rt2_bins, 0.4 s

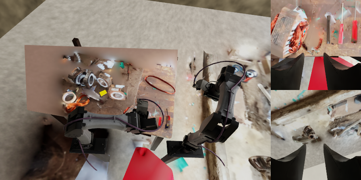R 263 -472 223, 23 -11 -97, 89 -38 25, 35. L 129 -8 152, 70 -11 -71, -16 -99 -1, 38. Camera -182 15 982, 53 1 -85, 3 -100 1

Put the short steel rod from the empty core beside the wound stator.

1 128 128 128 128 128 128 156 128 128 128 128 128 128 146
